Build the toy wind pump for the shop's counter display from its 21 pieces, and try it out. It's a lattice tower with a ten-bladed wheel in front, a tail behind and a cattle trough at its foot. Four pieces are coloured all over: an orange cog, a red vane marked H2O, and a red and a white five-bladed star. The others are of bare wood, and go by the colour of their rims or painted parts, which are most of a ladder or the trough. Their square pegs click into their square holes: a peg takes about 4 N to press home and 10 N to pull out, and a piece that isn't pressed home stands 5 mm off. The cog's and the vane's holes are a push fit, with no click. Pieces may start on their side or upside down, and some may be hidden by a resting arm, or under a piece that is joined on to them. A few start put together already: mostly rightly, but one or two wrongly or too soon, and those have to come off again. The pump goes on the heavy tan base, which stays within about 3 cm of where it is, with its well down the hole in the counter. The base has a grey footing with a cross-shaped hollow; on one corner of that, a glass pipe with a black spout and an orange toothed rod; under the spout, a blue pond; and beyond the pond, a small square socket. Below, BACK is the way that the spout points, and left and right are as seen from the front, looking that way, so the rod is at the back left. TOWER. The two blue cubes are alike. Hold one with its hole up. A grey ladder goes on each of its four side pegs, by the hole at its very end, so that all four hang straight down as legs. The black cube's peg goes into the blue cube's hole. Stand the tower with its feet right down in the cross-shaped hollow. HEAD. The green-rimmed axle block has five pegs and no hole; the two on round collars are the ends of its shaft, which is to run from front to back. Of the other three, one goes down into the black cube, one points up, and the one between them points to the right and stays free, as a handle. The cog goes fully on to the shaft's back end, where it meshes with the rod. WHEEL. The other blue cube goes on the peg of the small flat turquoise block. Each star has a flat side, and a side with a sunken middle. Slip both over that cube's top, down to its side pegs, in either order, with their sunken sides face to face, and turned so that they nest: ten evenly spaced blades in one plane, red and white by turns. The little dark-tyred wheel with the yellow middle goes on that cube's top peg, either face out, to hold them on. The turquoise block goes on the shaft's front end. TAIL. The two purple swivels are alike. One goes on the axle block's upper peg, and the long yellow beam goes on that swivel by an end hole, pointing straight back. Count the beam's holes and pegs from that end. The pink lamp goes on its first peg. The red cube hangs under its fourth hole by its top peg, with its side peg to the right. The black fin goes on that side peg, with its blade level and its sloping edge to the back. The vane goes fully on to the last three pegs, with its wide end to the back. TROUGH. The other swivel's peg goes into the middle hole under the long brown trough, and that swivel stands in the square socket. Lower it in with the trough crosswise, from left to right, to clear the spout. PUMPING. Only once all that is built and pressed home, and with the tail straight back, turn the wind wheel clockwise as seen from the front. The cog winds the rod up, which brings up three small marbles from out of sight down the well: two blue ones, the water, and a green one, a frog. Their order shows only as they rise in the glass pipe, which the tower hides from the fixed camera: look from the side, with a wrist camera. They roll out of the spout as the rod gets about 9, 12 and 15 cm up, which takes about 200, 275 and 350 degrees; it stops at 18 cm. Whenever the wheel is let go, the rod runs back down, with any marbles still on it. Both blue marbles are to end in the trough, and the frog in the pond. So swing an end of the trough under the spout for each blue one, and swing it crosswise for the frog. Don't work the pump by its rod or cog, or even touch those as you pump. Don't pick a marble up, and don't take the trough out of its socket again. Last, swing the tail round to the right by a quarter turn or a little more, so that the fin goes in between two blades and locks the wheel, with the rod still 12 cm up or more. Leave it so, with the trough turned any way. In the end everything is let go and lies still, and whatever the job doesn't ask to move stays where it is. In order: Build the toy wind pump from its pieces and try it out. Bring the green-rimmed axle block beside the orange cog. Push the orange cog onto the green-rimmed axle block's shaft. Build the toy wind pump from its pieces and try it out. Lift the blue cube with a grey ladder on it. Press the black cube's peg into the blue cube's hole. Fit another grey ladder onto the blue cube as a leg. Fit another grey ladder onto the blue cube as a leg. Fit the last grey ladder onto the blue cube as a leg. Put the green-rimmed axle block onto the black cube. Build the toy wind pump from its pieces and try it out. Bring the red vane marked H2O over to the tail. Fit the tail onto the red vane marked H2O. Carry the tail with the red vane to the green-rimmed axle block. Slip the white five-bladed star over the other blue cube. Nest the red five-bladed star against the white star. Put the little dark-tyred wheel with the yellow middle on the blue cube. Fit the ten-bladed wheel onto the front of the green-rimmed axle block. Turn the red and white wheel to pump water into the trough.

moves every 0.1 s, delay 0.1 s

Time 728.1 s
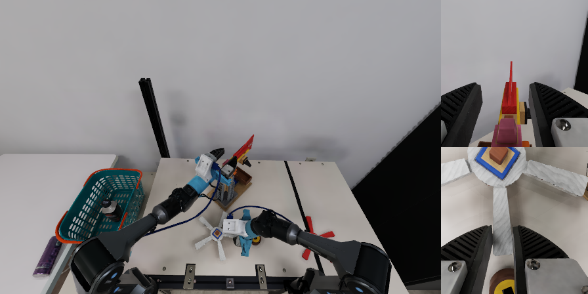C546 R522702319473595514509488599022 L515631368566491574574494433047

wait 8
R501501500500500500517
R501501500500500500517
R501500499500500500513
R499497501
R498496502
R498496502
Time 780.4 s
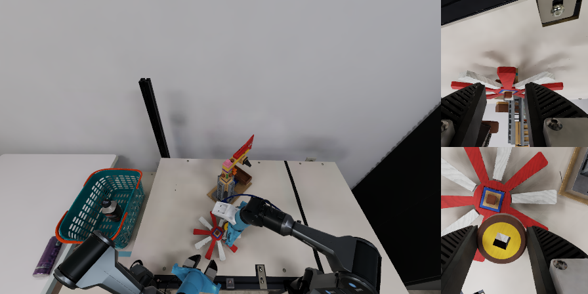C546 R512687321475596511538499592051 L490696292520574564404502528039

R480501499497493500490
R483500499498494500490
R485499499498495501490
R487499499498496501490
R488499499498497501490
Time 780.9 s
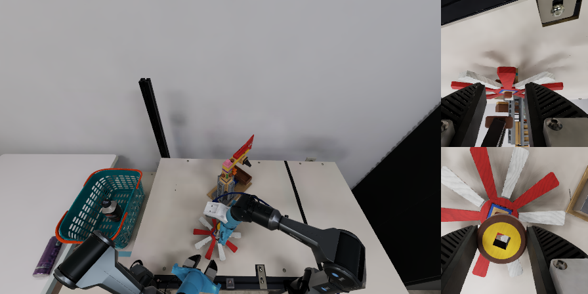C546 R506689322475597507531501595051 L490696292520574564404502528039

R489498499498497501490
R490498499498497501490
R490498499498497501490
R493497498
R496496498
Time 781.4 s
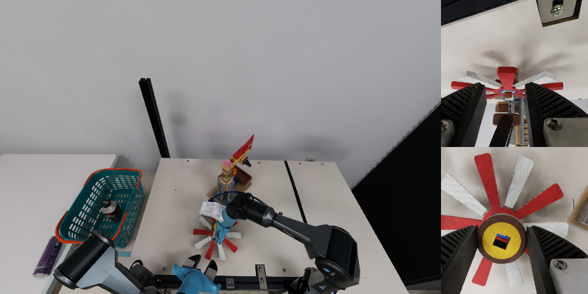C546 R503690322475597505529502596051 L490696292520574564404502528039

R497496498
R497496498
R497496498
R497496498
R497496498
R498497498
R499498499
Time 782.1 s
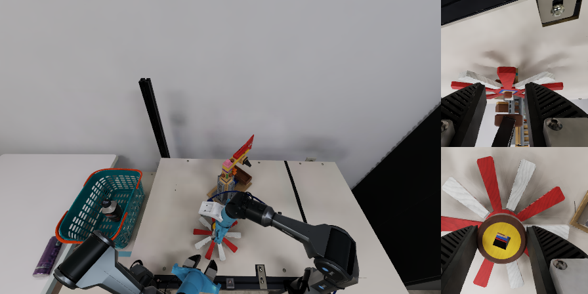C546 R502689322474596504528503596051 L490696292520574564404502528039

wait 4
R501505499
R501510499500500499490
R501512499
R501513499
R501512500
